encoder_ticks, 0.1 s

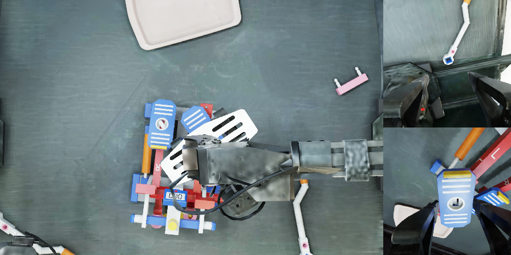R joints 2 18 -6 -10 79 -119, 20 -27 138, 18 -2 -98, -55 83 -11, 45. L joints -42 -27 36 -3 80 -34, -145 328 178, -4 2 -100, -99 14 5, 54. Camera 3 6 871, 3 -2 -100, 0 -100 2
2069,2255,1974,1935,2948,699,45,1571,1736,2460,2013,2960,1658,54

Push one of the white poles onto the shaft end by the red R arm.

2070,2248,1974,1934,2948,699,33,1510,1768,2517,2024,2883,1690,54
